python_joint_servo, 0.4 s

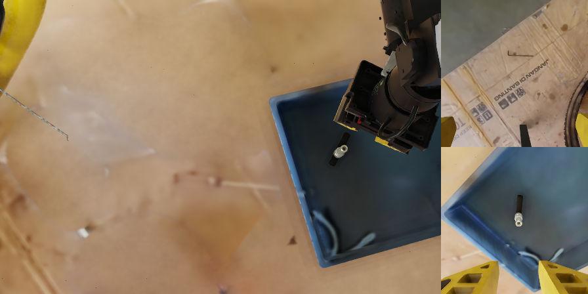R joints 6 150 65 -7 0 30, 323 -425 126, -2 0 -100, -41 -91 1, 31. L joints 13 78 99 -84 6 10, 275 503 658, 45 -1 -89, 1 -100 2, 94. Camera -9 2 1289, 25 -21 -95, -2 -98 21
right.servo_j([0.107, 2.616, 1.141, -0.117, -0.001, 0.525])
right.gripper.move(0.031)
left.servo_j([0.219, 1.357, 1.722, -1.473, 0.108, 0.180])
left.gripper.move(0.094)

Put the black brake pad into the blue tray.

right.servo_j([0.107, 2.607, 1.144, -0.124, -0.002, 0.526])
right.gripper.move(0.032)
